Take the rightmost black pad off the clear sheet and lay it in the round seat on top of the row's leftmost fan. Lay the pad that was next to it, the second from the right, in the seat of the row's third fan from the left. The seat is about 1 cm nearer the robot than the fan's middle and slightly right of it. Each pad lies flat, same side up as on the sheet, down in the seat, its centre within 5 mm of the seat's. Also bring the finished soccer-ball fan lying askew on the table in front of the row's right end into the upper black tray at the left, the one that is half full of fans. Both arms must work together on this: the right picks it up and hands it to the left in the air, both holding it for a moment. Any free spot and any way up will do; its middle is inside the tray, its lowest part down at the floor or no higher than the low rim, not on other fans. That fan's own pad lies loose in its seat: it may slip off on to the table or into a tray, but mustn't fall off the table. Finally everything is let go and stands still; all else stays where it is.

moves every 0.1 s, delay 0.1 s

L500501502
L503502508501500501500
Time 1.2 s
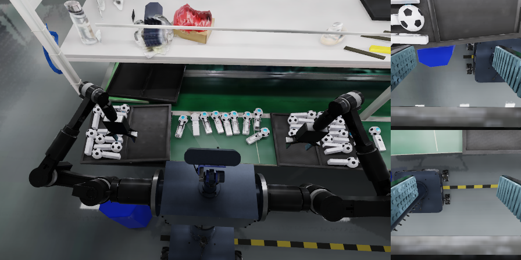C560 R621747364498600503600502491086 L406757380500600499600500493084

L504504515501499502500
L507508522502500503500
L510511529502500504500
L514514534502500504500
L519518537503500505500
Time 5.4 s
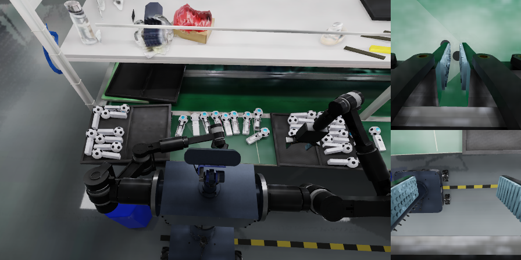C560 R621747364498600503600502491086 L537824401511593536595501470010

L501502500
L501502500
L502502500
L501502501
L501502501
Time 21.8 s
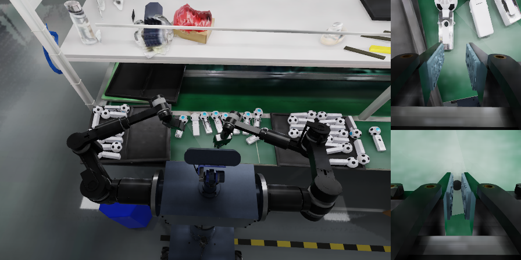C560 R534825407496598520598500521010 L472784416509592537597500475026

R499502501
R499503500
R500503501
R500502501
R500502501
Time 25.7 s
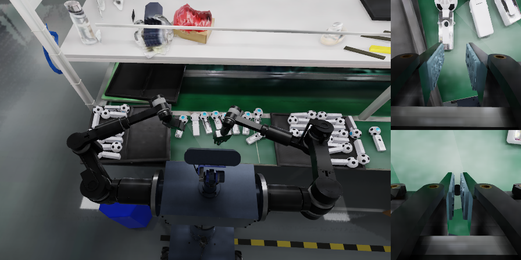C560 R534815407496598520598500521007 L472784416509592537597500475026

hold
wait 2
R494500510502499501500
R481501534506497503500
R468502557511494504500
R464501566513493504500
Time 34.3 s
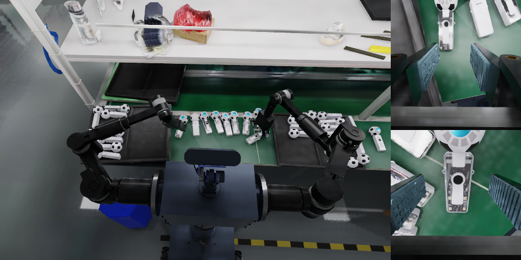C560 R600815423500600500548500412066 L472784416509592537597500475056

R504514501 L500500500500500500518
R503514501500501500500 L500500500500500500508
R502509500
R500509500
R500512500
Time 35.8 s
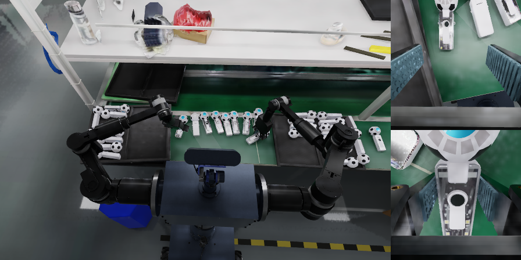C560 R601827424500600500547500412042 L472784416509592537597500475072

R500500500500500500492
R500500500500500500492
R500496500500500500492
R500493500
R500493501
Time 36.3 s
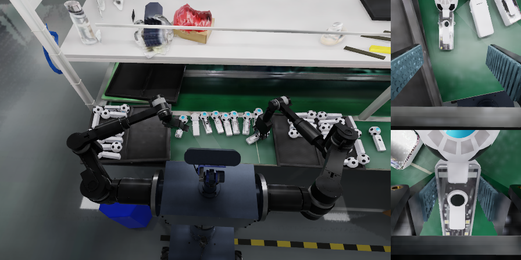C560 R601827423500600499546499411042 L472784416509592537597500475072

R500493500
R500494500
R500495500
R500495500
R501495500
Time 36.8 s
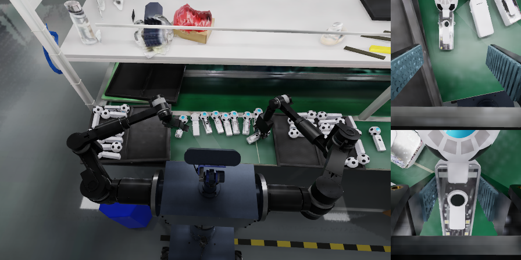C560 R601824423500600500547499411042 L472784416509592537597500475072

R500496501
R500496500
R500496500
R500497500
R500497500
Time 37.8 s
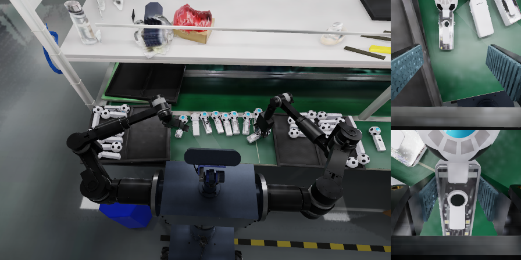C560 R601820423500600500546499411042 L472784416509592537597500475072

R500498500
R500497500
R500497500
R500498500
hold
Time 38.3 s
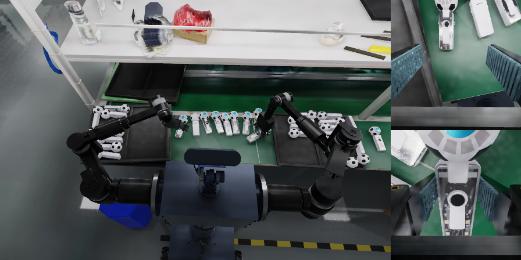C560 R601819423500600500546499411042 L472784416509592537597500475072

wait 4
R489496500500498500490
R462486500500494501490
R429473496500488502490
R407464488500484502490
R398459478500481501490
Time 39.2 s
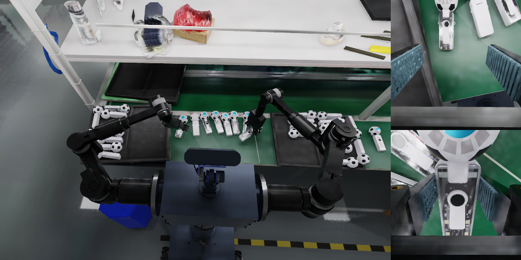C560 R575809422498600499559500420042 L472784416509592537597500475072

R402459469500481500490
R416463465501483499490
R435472466501485498490
R463484478501491498490
R486494491500497500490
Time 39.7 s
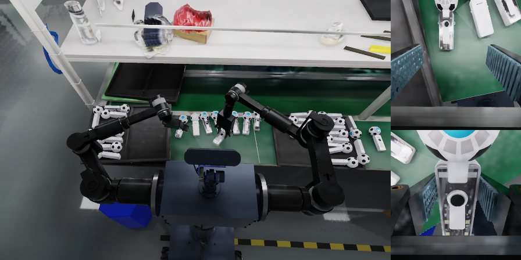C560 R535792407500600499580500440042 L472784416509592537597500475072

R498499499
hold
hold
hold
L511502499501502500500
L539504495506509499500
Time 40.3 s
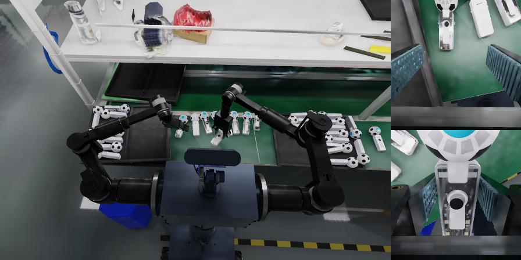C560 R535792407500600499580500440042 L473784416509592537597501474072

L573504486511516498500
L596502473513521496500
L604497460513523494500
L592493456511520493500
L561493466507513494500
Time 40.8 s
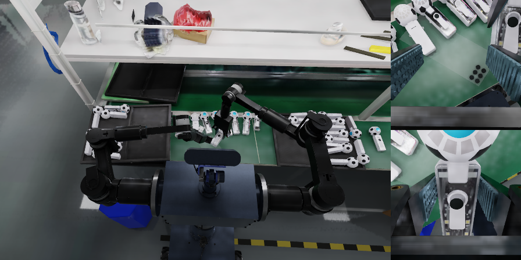C560 R535792407500600499580500440042 L519783399533580549582501443072

L524497485502505497500
L505500497
hold
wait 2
L501504502500500500495
L502508504500500500495
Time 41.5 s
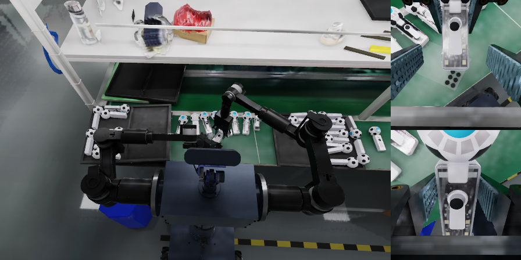C560 R535792407500600499580500440042 L525783396537579549580500440072

L503508503500500500495
L503507502
L503507503
L503507503
L502506502
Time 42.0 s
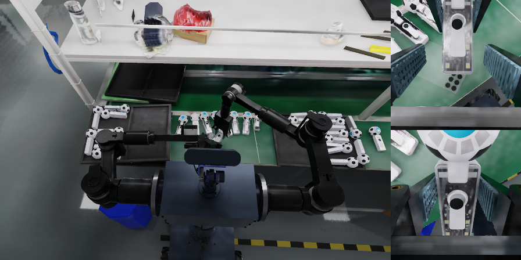C560 R535792407500600499580500440042 L526787398537579549580500440067

L502504501
L502504501500500500494
L502504501500500500494
L502504501500501500495
L501504501
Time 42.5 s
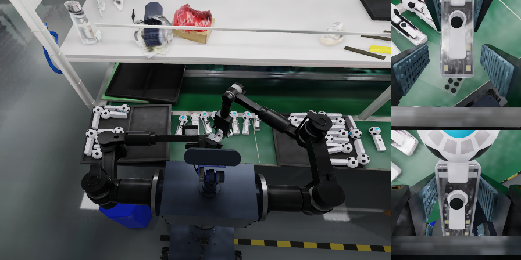C560 R535792407500600499580500440042 L527789398537579549580500439060

L501503501
L501502501
L501502501
L501502501
L501502501
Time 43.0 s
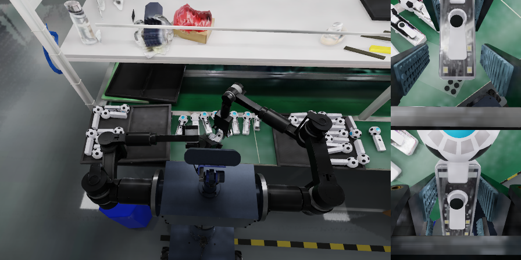C560 R535792407500600499580500440042 L527791399537579549580500439060

L501502500
L501502500
L501502501
L501503501
L501502501
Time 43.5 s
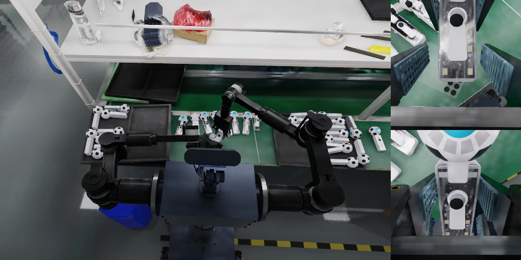C560 R535792407500600499580500440042 L528792399537579549580500439060

L501502500
L501502500
L501502501
hold
L501500500500500500492
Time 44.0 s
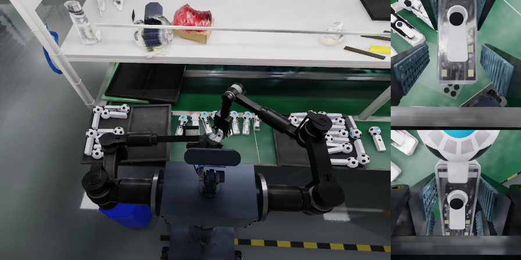C560 R535792407500600499580500440042 L528793400537579549580500439059

L501500499500500500492
L500500500500500500484
L500500500500500500484
L500500500500500500484
L500500500500500500484
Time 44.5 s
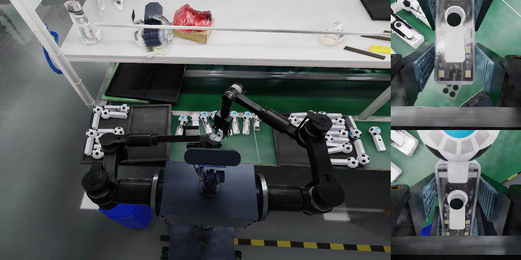C560 R535792408500600499579500439042 L528793400538579549579500439042

L500500500500500500492
L500500500500500500492
L500500500500500500492
hold
hold
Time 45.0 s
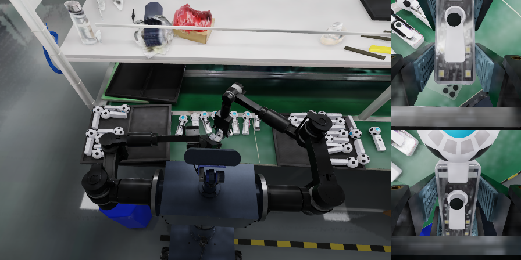C560 R535792408500600499579500439042 L528793400538579549579500439041

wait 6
R500500500500499500520
R500500500500499500520
R500500500500501500516
R500500500500501499505
hold
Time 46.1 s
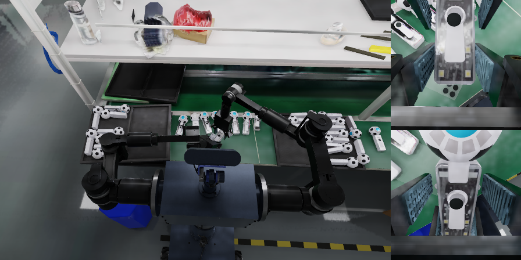C560 R535792408500600499580499440059 L528793400538579549579500439041

hold
hold
R500494500500500500511
R500488500500500500511
R500486500500500500509
R500486500
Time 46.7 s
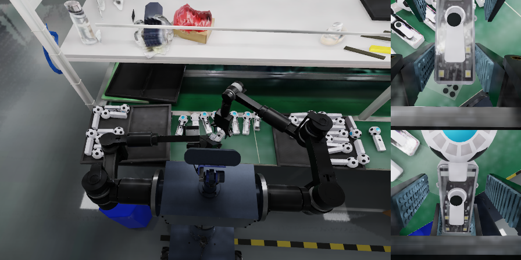C560 R535788408500600499580499440068 L528793400538579549579500439041

R500486500
R500486500
R500486501
R500489501
R500495500
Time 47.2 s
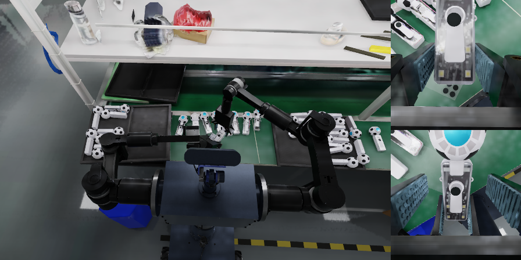C560 R535781408500600499580499440068 L528793400538579549579500439042

hold
hold
hold
L493502505500497501490
L473505518498489501490
L446509532497479501490
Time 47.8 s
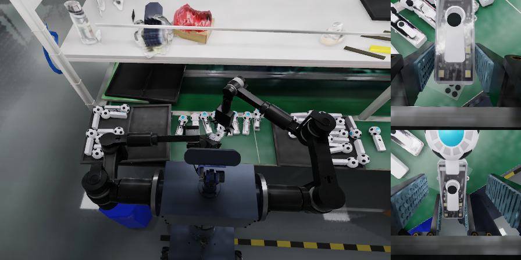C560 R535781408500600499580499440068 L521795405531580551586499449042

L421511542497470502490
L402510545497464502490
L389507540498460502490
L382504533500458502490
L384501522502459501490
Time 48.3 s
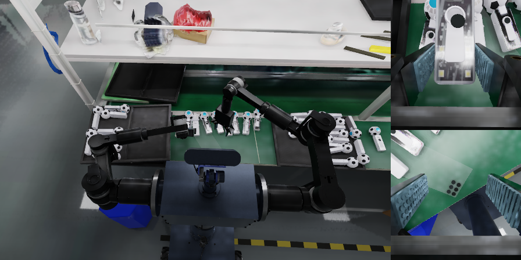C560 R535781408500600499580499440068 L472799426493582556599501511042

L393497512503462501490
L409495504503468502490
L431495499503476502490
L459496498502486501490
L485498499501495500490
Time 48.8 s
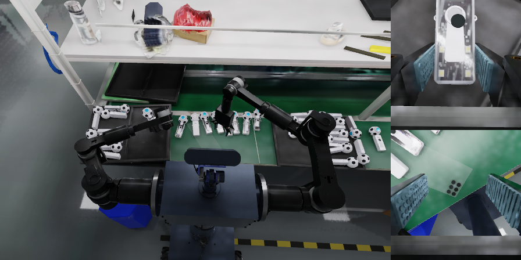C560 R535781408500600499580499440068 L429797430462579549580501560041

L498500500
hold
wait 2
L500503500
L500507500
L500508500
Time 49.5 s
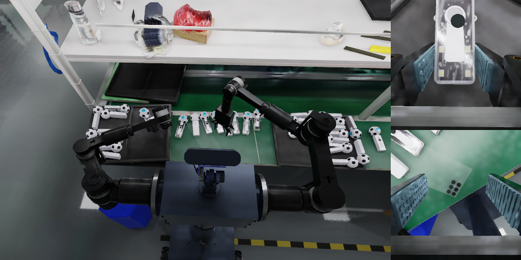C560 R535781408500600499580499440068 L428798430463579549580500561041

L500507500
L500506500
L500505500
L500505500
L500504500
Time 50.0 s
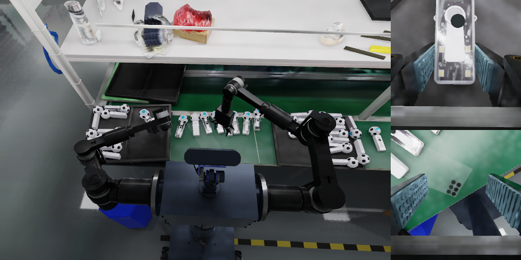C560 R535781408500600499580499440068 L428801430462579549579500561041

L500504500
L500504500
L500504500
L500503500
L500503500
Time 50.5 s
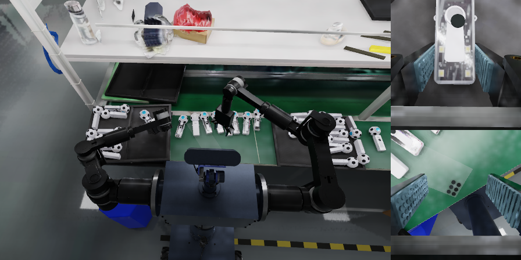C560 R535781408500600499580499440068 L428803430462579549579500561041

L500502500
L501502500
L501503500
L500503500
L500502500
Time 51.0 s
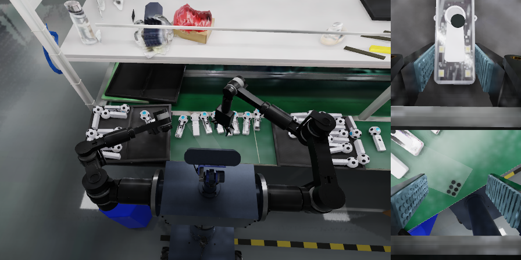C560 R535781408500600499580499440068 L428804430462579549580500561041

L500502500
L500503500
L500503500
L500502499
L500502499
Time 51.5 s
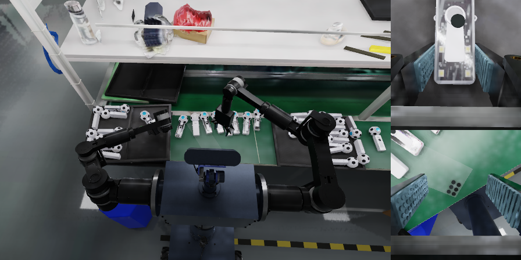C560 R535781408500600499580499440068 L428805430462579549579500561041

hold
hold
hold
hold
L500500500500500500520
L501500500500500500520
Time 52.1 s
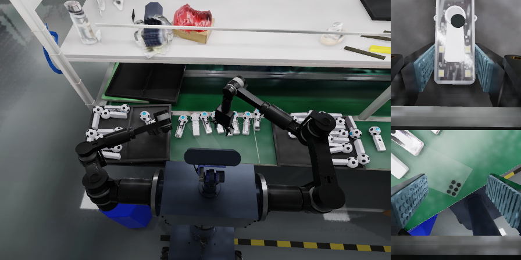C560 R535781408500600499580499440068 L428805430462579549579500561049

L500500500500500500517
L500500500500500500506
hold
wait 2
L500494500500500500510
L501488499500500500510
